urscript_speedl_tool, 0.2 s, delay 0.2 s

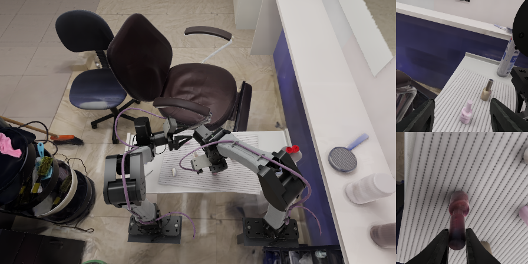R 55 884 313, 2 100 -1, -29 1 96, 15. L -61 792 426, 95 10 29, 30 -17 -94, 51. Camera 974, -2 88 48, 100 2 0

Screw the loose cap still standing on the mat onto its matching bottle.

speedl(in_tool([0.000, 0.000, 0.023, 0.00, 0.00, 0.00]), a=5) # right
rq_move(255) # right
speedl(in_tool([0.000, 0.000, 0.000, 0.00, 0.00, 0.00]), a=5) # left
rq_move(107) # left
